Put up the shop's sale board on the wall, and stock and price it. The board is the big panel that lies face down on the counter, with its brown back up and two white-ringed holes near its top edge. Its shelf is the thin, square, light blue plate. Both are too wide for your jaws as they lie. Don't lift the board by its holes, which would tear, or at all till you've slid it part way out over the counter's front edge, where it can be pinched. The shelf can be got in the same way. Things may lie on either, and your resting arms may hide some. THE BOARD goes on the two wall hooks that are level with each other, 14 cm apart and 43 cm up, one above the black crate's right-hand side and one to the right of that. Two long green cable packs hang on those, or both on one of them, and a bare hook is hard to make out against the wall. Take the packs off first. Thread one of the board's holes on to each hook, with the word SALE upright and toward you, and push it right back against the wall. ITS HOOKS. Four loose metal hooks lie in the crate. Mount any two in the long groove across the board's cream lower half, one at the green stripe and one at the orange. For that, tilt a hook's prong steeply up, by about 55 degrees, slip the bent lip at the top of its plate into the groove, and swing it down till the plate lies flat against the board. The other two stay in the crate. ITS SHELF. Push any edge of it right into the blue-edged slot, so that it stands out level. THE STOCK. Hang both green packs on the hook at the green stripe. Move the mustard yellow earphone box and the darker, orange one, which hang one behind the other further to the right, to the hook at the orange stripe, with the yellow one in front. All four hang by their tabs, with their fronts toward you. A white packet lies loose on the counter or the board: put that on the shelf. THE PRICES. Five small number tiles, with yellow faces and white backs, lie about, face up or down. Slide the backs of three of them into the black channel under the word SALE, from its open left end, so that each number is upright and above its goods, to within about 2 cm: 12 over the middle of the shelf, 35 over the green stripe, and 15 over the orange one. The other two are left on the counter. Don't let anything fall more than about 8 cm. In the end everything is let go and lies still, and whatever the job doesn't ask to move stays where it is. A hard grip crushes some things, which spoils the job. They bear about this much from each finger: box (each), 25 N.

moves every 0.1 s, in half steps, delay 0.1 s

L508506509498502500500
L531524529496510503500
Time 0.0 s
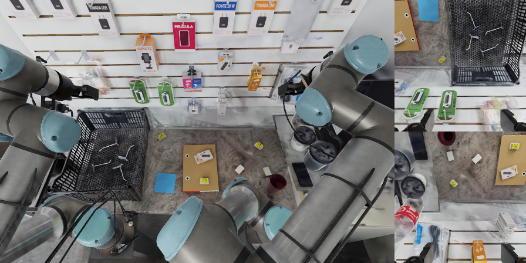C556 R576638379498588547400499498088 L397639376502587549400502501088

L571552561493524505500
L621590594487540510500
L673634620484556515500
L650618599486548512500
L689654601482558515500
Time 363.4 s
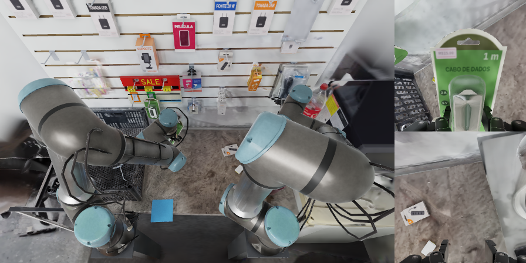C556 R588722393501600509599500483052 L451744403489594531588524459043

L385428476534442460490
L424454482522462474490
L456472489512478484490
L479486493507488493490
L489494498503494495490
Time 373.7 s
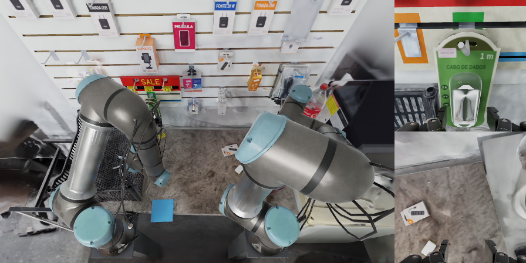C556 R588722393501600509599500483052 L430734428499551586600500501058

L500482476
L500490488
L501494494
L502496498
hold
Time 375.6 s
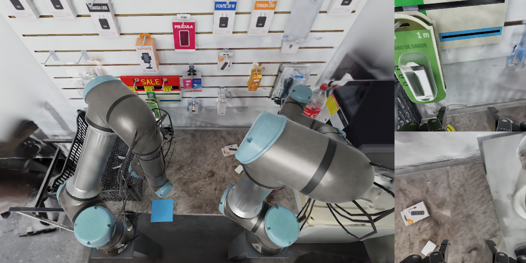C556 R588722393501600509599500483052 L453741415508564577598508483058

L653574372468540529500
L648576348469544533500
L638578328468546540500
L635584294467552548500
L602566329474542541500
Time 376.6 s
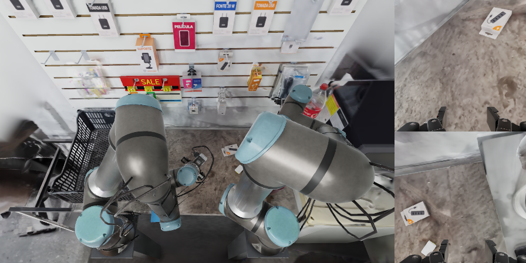C556 R588722393501600509599500483052 L490763365505586550570532437058

L481534284497560569500
L462522306503558568500
L448508330511556565500
L438498356514552561500
L436488381519550556500
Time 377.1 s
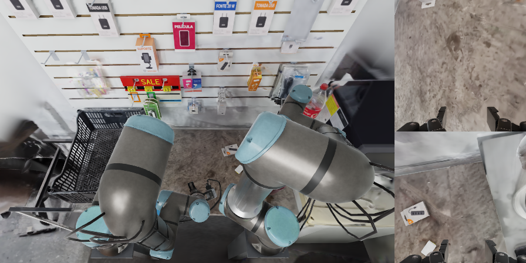C556 R588722393501600509599500483052 L488768333490586550533550420058

L436482405520544547500
L441478426521540541500
L448476444520534533500
L459478460516526526500
L469482473513520518500
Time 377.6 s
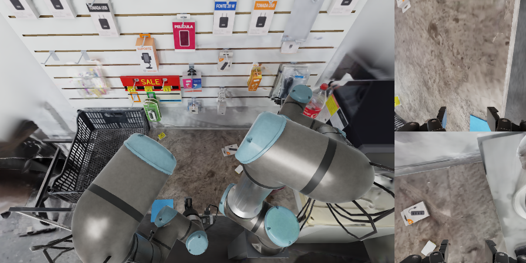C556 R588722393501600509599500483052 L480765319482577561502562422058

L481488485508512513500
L489492492505506507500
L493496497
L496498499
hold
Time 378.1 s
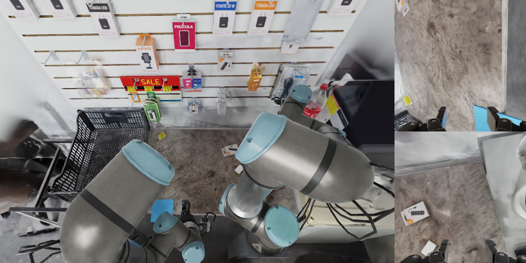C556 R588722393501600509599500483052 L477764316481573566492565425058

hold
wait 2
L499504496500498502500
L498516488507488505500
L492534477514476512500
L486556464527460518500
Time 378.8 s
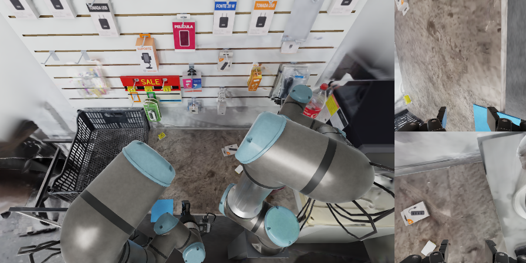C556 R588722393501600509599500483052 L476764315479572566493566426058

L476574451540446524500
L466588443555436528500
L455596436570428529500
L445600436584428529500
L439598437594432529500
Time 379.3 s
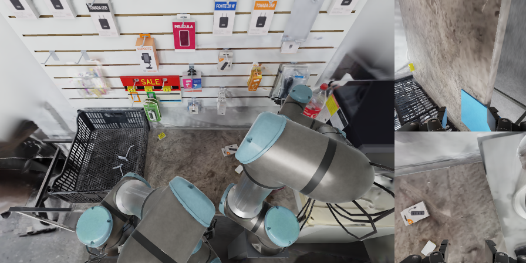C556 R588722393501600509599500483052 L473775308453554570503580441058

L436592442598440527500
L439580447595450523500
L444566456584462519500
L456550469565474516500
L470532480544484511500
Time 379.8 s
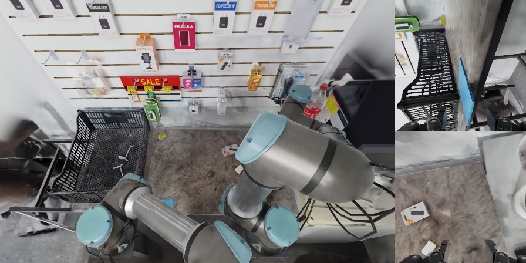C556 R588722393501600509599500483052 L464788300427512567503599485058

L482520489525492506500
L489510496513496504500
L494506499506498501500
L496502501
hold
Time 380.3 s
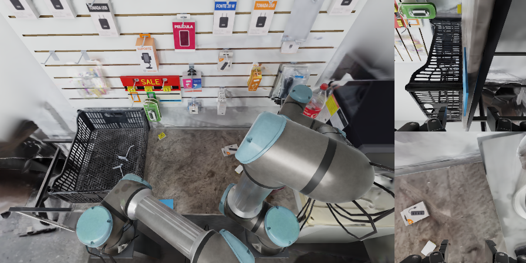C556 R588722393501600509599500483052 L462791297423500564500600500058

hold
hold
hold
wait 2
L491500508500500500467
L482500515500500500467
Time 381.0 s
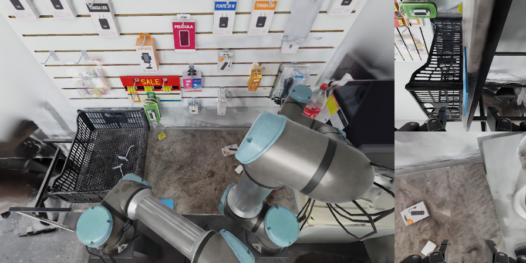C556 R588722393501600509599500483052 L461791298423500564500600500058

L481500517500500500467
L473500523
L470500525500500500481
L472500525500500500495
L470500525
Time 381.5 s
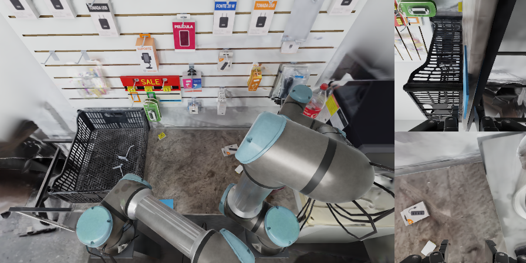C556 R588722393501600509599500483052 L458791300423500564500600500025

L468500527
L472500525
L470500525
L468500527
L470500525
